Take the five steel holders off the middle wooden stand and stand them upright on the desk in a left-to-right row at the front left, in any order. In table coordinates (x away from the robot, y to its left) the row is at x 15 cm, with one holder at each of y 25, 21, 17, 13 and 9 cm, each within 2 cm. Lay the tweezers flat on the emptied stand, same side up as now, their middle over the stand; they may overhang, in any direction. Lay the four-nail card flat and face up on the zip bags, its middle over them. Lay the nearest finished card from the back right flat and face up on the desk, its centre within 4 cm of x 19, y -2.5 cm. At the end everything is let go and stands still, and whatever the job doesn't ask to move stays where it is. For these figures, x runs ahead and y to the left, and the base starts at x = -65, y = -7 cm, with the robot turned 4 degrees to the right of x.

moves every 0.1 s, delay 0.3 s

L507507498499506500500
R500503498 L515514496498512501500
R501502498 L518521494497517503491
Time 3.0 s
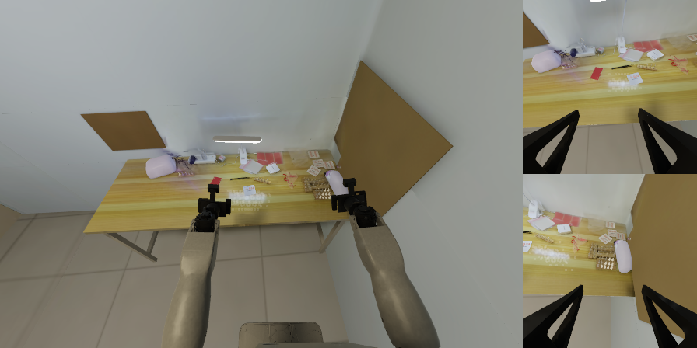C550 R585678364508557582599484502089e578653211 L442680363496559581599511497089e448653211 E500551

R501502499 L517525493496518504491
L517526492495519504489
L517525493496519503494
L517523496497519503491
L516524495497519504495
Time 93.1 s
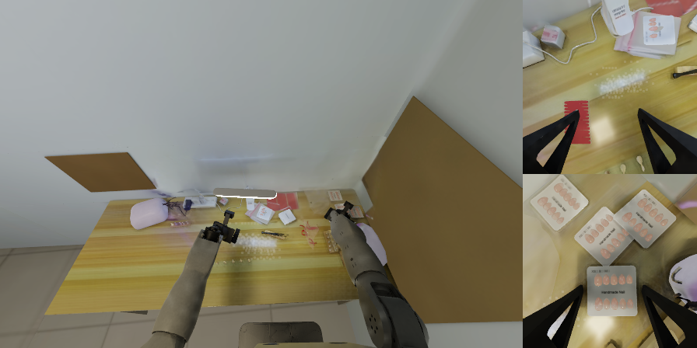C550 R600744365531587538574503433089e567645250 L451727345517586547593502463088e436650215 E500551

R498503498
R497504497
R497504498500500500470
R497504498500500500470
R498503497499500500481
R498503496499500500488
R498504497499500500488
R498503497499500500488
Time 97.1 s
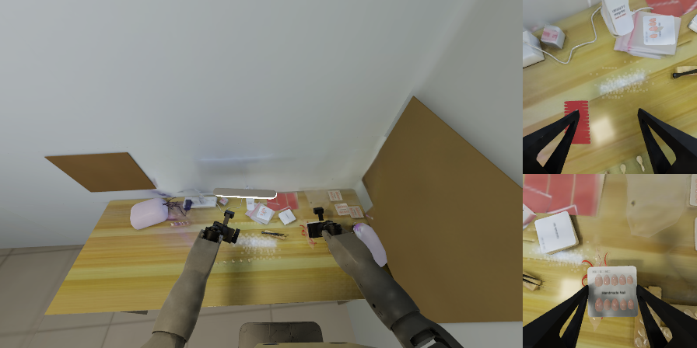C550 R561733349489588547598503517072e593650224 L451727345517586547593502463088e436650215 E500551

R482495497501481499490
R480496496502480499490
R477497494501480500490
R473498492501487500490
R471498493501494499490
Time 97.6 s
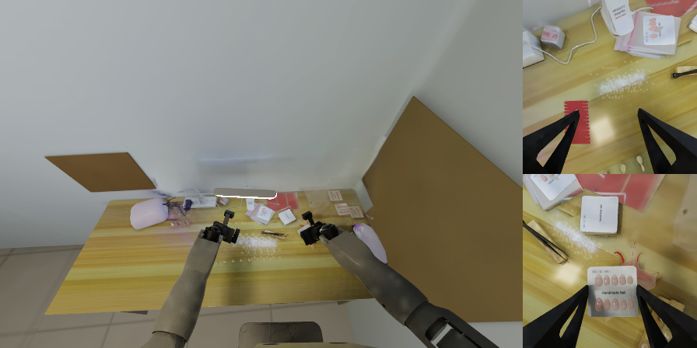C550 R549733343475588540587502549072e604645229 L451727345517586547593502463088e436650215 E500551

R475498494
R467500488
R464502485
R463503484
R459503483
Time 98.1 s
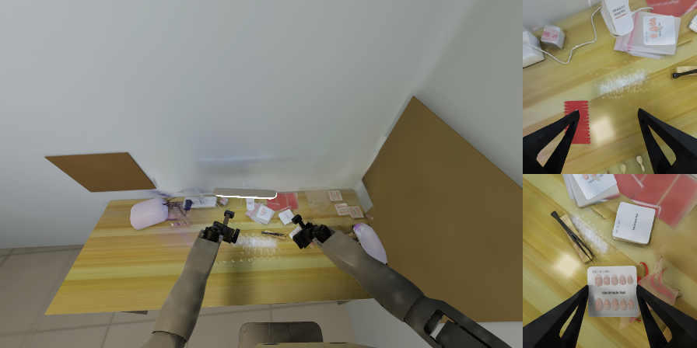C550 R538733340470588537578501563072e605644233 L451727345517586547593502463088e436650215 E500551

R460502484e482506497
R464502486e484505498
R463501486
R465501487
R467501488
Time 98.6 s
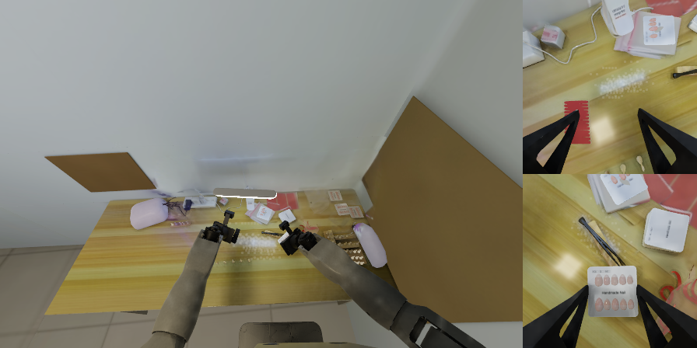C550 R522734332470588536578500563072e597648230 L451727345517586547593502463088e436650215 E500551

R476502490
R483507492
R487510494
R490511495
R490508496
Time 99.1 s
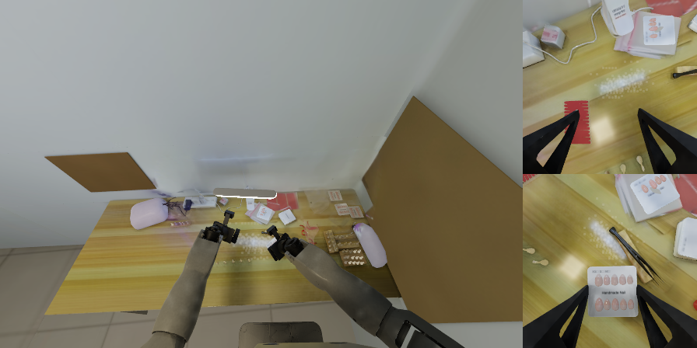C550 R508735327469588536578502563072e589650228 L451727345517586547593502463088e436650215 E500551

R489506497
R491506498e497499505
R494506499e499499506
R496506500
R500505503
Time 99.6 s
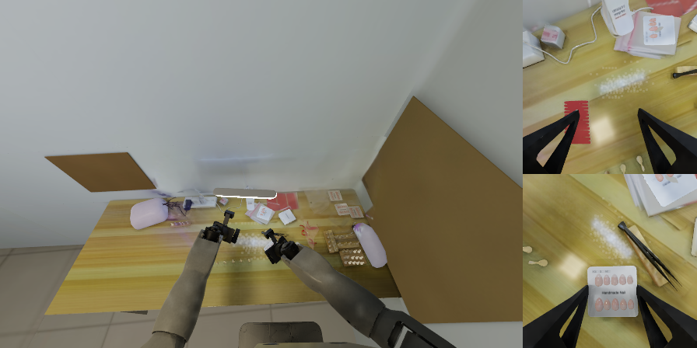C550 R505740325470588536578501563072e586650228 L451727345517586547593502463088e436650215 E500551

R499503502
R498500501
R496499501
R496498501
R496498501
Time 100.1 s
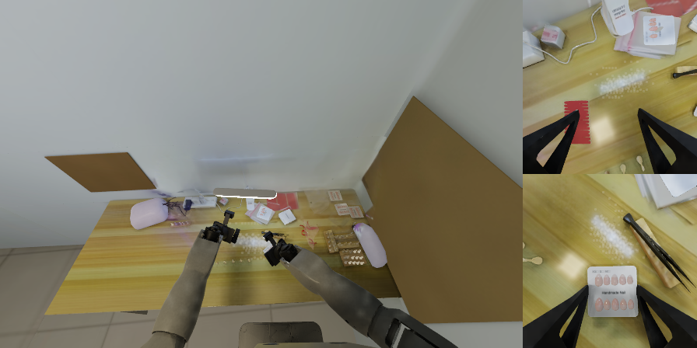C550 R505743324470589535578501563072e585650229 L451727345517586547593502463088e436650215 E500551

R497498501
R497499501
R498499501
hold
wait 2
R500500500500500500514
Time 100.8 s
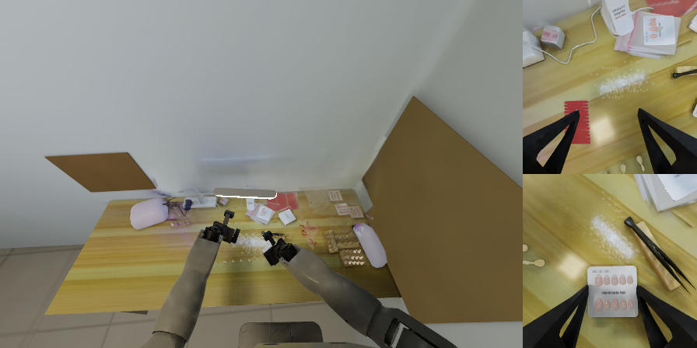C550 R504743325469588536577501563072e585650230 L451727345517586547593502463088e436650215 E500551

R500500500500500500514
R500500500500500500511
hold
hold
hold
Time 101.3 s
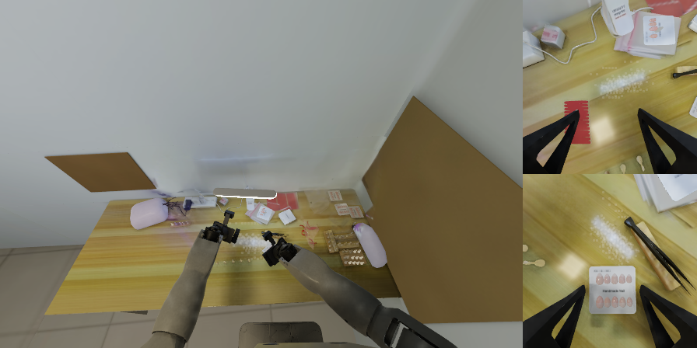C550 R504743325469588536577501563084e585650230 L451727345517586547593502463088e436650215 E500551

hold
R500493500
R501485500
R507474498502500502500
R518469497504500503500
R531474491506500503500
R538480488508501504500
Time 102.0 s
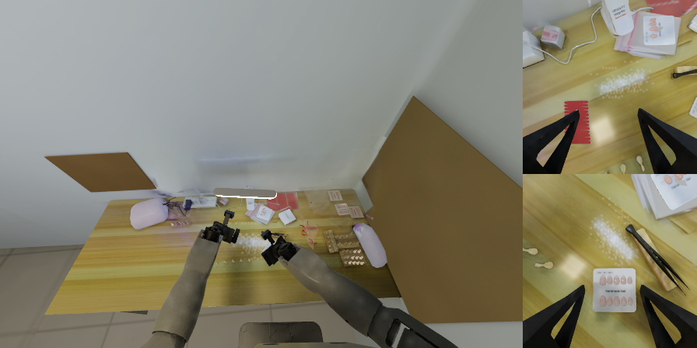C550 R502738325468587536577502564084e587650229 L451727345517586547593502463088e436650215 E500551

R533486489507501504505
R525491490504500502505
R512495494
R502496498
hold
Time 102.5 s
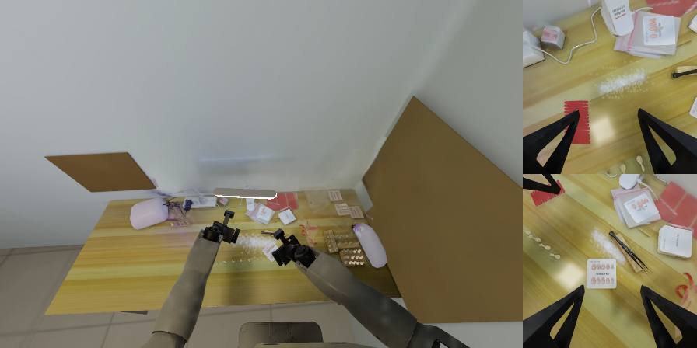C550 R515726323462581546577500564087e602648220 L451727345517586547593502463088e436650215 E500551

hold
hold
hold
hold
hold
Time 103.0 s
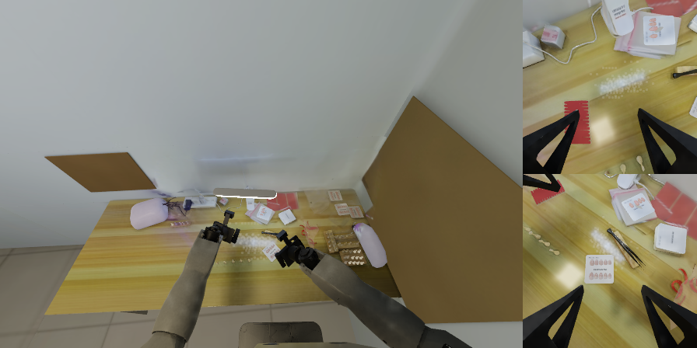C550 R516725322462580546577500564088e605647219 L451727345517586547593502463088e436650215 E500551

hold
hold
hold
hold
hold
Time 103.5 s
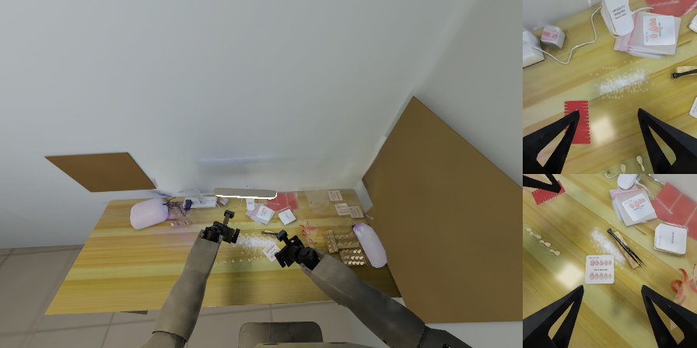C550 R516725322462580546577500564088e605647219 L451727345517586547593502463088e436650215 E500551

hold
hold
hold
hold
hold
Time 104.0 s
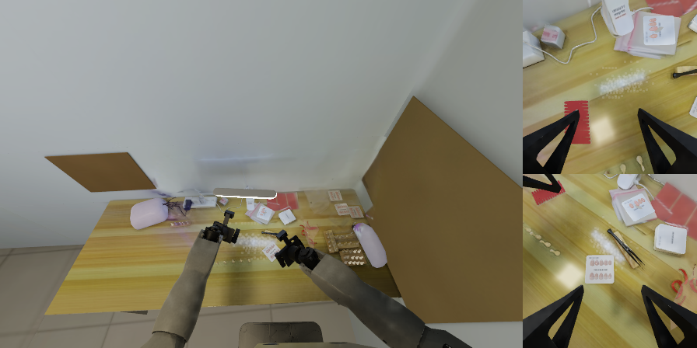C550 R516725322462580546577500564088e605647219 L451727345517586547593502463088e436650215 E500551

done
